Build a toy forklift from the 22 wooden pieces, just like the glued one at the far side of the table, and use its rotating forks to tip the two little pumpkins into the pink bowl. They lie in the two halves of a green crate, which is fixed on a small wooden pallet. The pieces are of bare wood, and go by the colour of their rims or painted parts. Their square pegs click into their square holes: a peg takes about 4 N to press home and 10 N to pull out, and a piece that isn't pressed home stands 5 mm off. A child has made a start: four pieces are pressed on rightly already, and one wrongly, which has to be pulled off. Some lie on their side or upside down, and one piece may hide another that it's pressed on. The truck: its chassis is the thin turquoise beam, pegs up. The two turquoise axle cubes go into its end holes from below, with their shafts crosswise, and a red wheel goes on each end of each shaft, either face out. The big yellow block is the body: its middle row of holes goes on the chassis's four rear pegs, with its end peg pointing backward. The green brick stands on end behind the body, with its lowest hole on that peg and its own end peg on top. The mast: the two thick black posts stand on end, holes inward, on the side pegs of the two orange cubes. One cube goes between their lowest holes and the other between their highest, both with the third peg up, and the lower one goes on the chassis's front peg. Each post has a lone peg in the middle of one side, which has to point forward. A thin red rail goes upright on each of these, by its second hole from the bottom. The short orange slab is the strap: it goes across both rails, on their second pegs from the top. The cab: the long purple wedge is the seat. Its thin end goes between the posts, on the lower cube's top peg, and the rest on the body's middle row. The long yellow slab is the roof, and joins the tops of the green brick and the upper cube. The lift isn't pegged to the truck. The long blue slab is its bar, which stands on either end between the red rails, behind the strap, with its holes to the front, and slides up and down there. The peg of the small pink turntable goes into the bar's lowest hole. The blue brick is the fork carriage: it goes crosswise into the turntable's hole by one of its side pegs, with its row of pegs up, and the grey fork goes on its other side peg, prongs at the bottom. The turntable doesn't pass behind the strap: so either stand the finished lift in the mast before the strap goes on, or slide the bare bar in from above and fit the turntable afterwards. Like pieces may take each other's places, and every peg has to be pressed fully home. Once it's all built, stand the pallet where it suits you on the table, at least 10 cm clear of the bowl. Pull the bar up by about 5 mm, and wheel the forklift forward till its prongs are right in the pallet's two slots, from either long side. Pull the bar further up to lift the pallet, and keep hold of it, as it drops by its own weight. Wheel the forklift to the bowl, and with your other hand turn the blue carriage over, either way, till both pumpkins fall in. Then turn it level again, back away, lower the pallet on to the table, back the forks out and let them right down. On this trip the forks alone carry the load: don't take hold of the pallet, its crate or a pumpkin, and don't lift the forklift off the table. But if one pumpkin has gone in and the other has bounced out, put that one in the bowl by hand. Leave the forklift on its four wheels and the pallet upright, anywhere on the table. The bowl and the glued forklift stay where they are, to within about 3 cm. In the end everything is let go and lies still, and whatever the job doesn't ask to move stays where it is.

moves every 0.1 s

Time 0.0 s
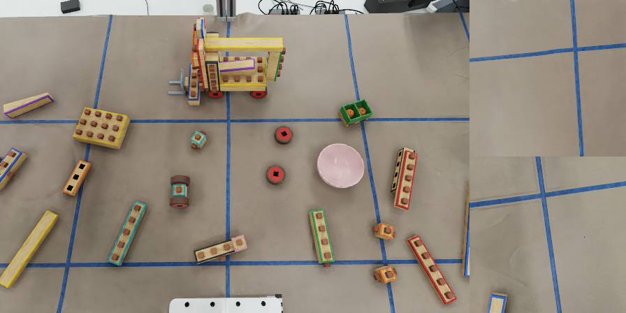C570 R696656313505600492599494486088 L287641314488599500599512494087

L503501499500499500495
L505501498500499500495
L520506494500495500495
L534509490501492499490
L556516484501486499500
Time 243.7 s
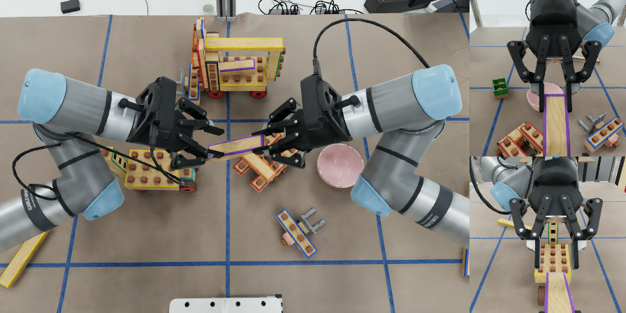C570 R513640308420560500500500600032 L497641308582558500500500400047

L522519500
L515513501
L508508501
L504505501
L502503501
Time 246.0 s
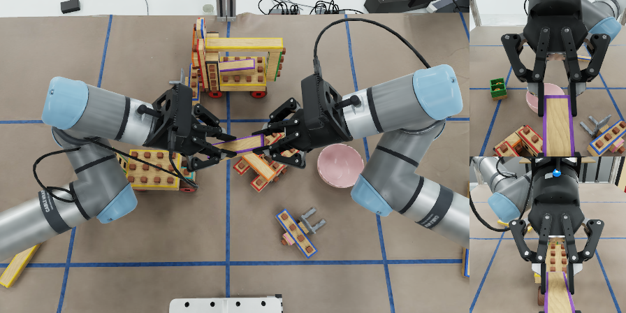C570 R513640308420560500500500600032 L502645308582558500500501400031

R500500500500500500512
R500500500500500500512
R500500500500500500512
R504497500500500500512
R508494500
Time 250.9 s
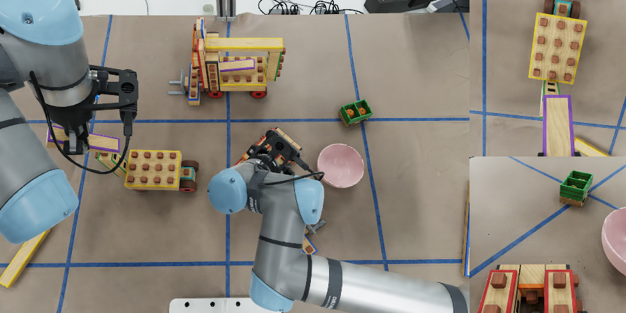C570 R535692318545576546571501429044 L430633306472596496513499401031

hold
hold
hold
R500499500500500500460
R500499500500500500460
R500499500500500500460
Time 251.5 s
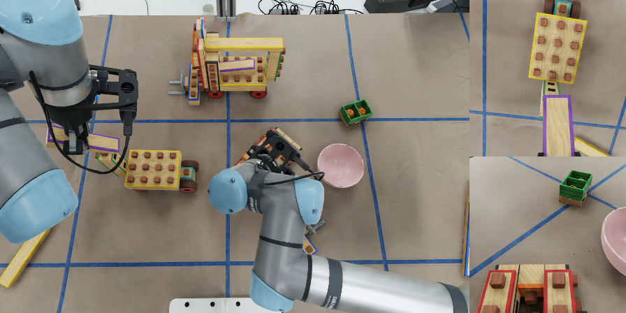C570 R536692318545576546571501429038 L430633306472596496513500401031

hold
R499498500500500500468
R499497500500500500469
R499483500500500501469
R499470501500500501469
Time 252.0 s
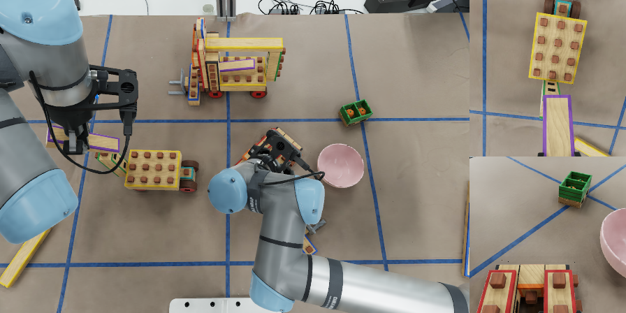C570 R536691318545576546570501429032 L430633306472596496513500401031

R499458501
R499451500
R494453498499502504490
R489456497497503508490
R478466493494507517490
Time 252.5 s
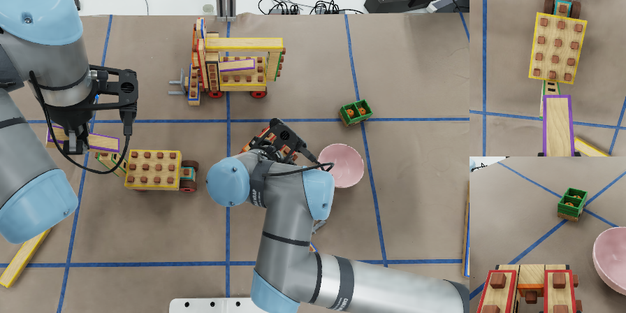C570 R535678317544578544569502428032 L430633306472596496513500401031

R468474489490510526490
R458479485487514534490
R449482482484517541490
R445483480483518545490
R442483479482519547490
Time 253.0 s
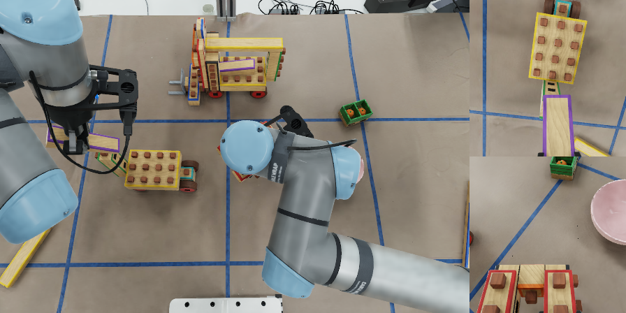C570 R523672313518594528555514418032 L430633306472596496513500401031

R441482479481519548490
R440481479481519548490
R441480479481519548490
R441480478481519548490
R442481478480520548490
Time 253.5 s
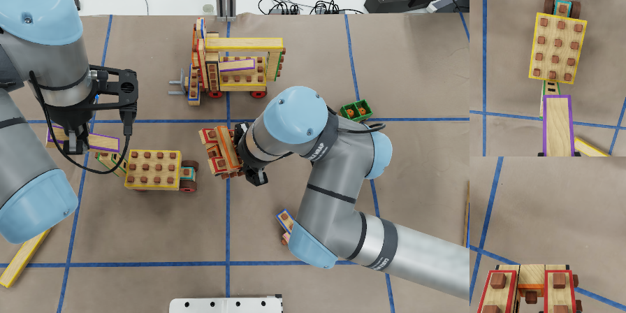C570 R504667307473596510528518406032 L430633306472596496513500401031

R443481478480519548490
R446481479481519547490
R449482480482518545490
R459485483485514537490
R467489485487511530490
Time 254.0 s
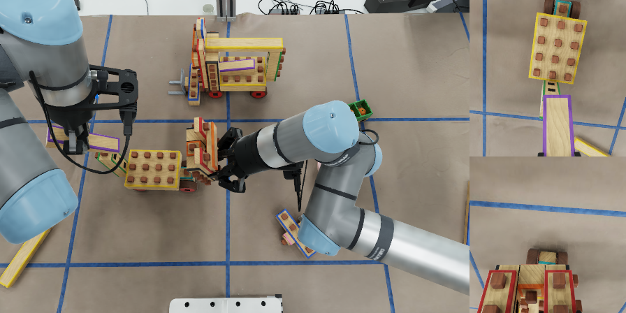C570 R488661301433574503502507400032 L430633306472596496513500401031

R478493489491507520490
R487496492494504513490
R492498495497502507490
R495498497498501504490
R496499498
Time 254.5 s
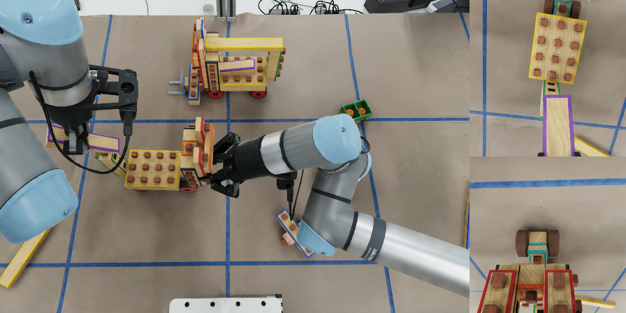C570 R484660299424565502497500400032 L430633306472596496513500401031

R497500498
R498500499
hold
hold
hold
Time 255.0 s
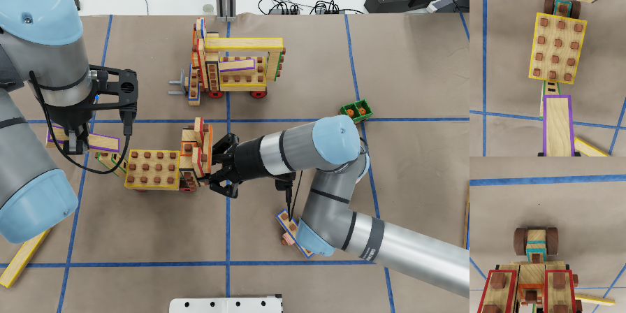C570 R484660299423564502497500400032 L430633306472596496513500401031

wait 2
R500501500
R499502500
R494506500
R489510500
R485514500
R481516500
R483515500
R485513500
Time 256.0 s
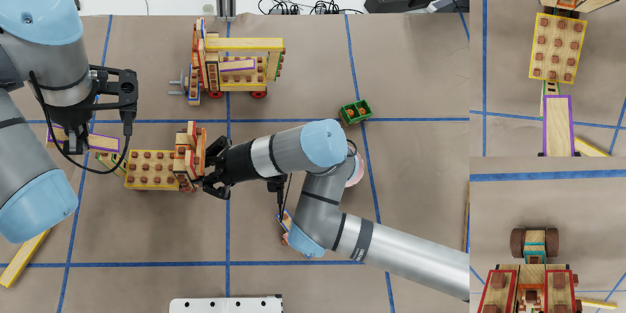C570 R480664299424564502497500400032 L430633306472596496513500401031

R490509500
R494505500
R497502500
hold
hold
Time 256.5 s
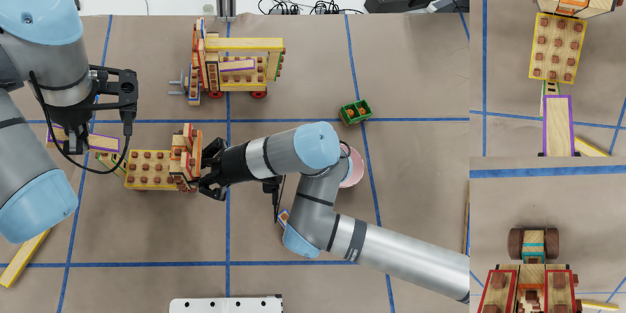C570 R478665299424564502497500400032 L430633306472596496513500401031

hold
R498501500
R497501500501500501490
R497501500
R498501500
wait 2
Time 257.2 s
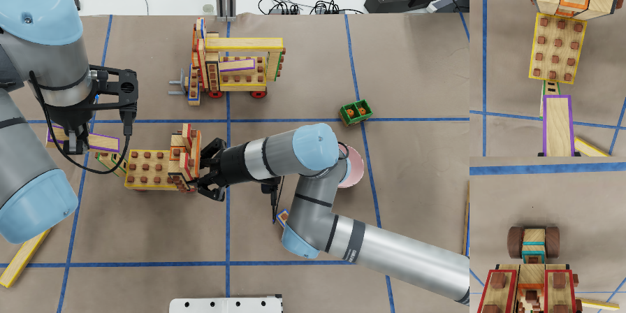C570 R477666299423564503497501400032 L430633306472596496513500401031

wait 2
R500501500
R500502500
R500503500
R500503500
R500503500
R500502500
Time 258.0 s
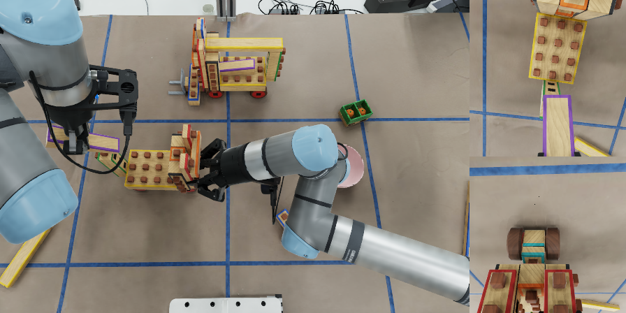C570 R477667299423564503497501400032 L430633306472596496513500401031

R500502501
R500502501
R500502502
R500502502
R500502501
